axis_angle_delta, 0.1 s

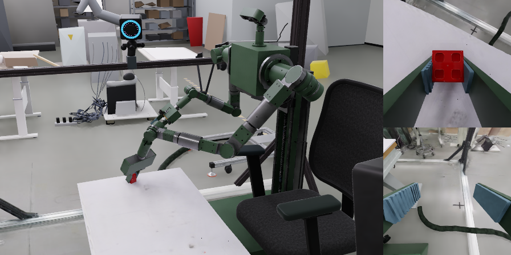R 403 -410 103, 80 -2 -60, 0 -100 3, 86. L 632 10 18, 23 -44 -87, -88 -47 0, 31. Camera 944 1678 878, -32 -88 -34, -94 34 0

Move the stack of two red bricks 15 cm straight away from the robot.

right position: 0.0 0.0 0.0; rotation: 0.33 0.93 0.17 0.1
left position: 0.1 -0.1 0.3; rotation: -0.10 -0.57 0.81 0.6; gripper: 2.4
